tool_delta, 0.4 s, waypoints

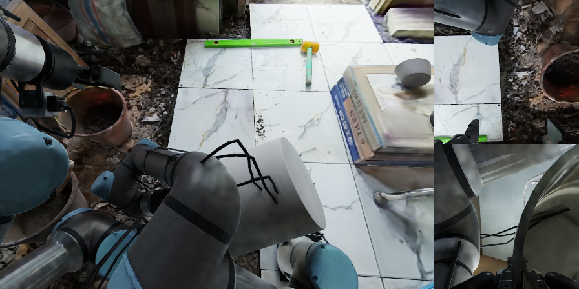R -50 480 85, 82 -58 2, 58 82 1, 8. L -290 339 323, 3 87 49, -100 1 6, 87. Camera 770, -2 90 43, 100 2 0

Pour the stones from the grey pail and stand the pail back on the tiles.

R496505524489499499492
